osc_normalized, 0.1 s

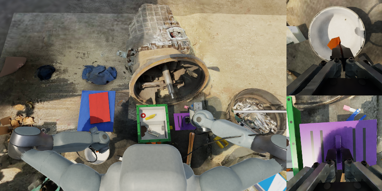R 399 -248 220, 26 5 -97, 7 -100 -4, 8. L 226 312 148, 1 22 -98, 49 -85 -19, 2. Camera 7 17 1583, 38 1 -93, 2 -100 -1

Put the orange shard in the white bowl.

[0.000, 0.000, 0.000, 0.000, 0.000, 0.000, 1.00, -0.009, 0.027, -0.020, 0.002, -0.001, 0.004, 1.00]
